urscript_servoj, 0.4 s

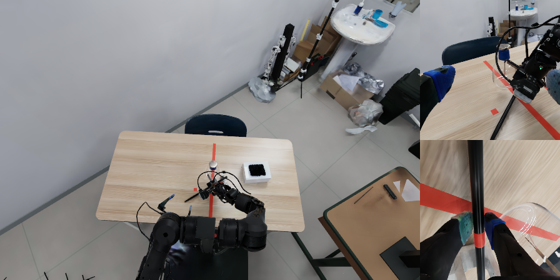R joints 37 14 -78 63 -27 37 -23, 312 4 24, 37 24 -90, 73 53 44, 11. L joints 57 -19 -8 107 3 -18 -52, 160 143 233, 88 -46 10, -45 -89 -12, 95. Camera -112 8 1318, 50 1 -87, 6 -100 2
servoj([0.6534, 0.2467, -1.3570, 1.1038, -0.4784, 0.6430, -0.3936]) # right
rq_move(226) # right
servoj([0.9862, -0.3385, -0.1450, 1.8619, 0.0449, -0.3139, -0.9006]) # left
rq_move(0) # left

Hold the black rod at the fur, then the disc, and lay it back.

servoj([0.6465, 0.2409, -1.3490, 1.1008, -0.4808, 0.6464, -0.3921]) # right
rq_move(255) # right
